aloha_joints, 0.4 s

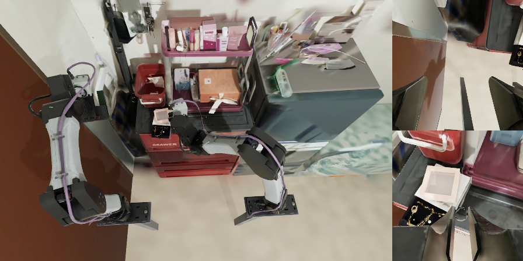R joints 54 114 68 24 32 15, 376 87 103, 88 34 -33, 34 -94 -5, 18. L joints 16 79 82 -54 7 9, 327 380 234, 63 6 -78, 9 -100 0, 86. Camera -122 24 923, 47 -3 -88, -5 -100 1
[0.285, 1.382, 1.433, -0.951, 0.120, 0.149, 0.98, 0.948, 1.986, 1.180, 0.412, 0.550, 0.266, 0.20]

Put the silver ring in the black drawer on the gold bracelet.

[0.285, 1.382, 1.433, -0.951, 0.120, 0.149, 1.00, 1.006, 2.054, 1.299, 0.258, 0.530, 0.301, 0.03]
